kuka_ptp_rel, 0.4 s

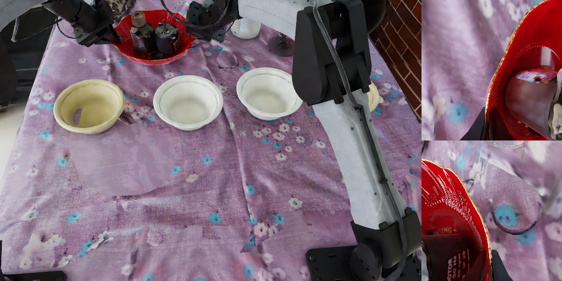R joints 22 147 129 -31 -13 32, 589 -33 62, 51 45 -73, 5 -87 -50, 4. L joints -8 144 130 -50 24 -25, 571 159 64, 34 -45 -82, 10 -85 51, 4. Camera -82 -6 557, 55 -8 -83, -9 -100 4

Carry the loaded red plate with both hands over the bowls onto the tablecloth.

R: PTP_REL {A1 0.05, A2 -0.18, A3 -0.41, A4 0.11, A5 0.26, A6 0.07}
R: GRIP(0.0)
L: PTP_REL {A1 -0.05, A2 -0.30, A3 -0.67, A4 0.45, A5 -0.07, A6 -0.31}
L: GRIP(0.0)
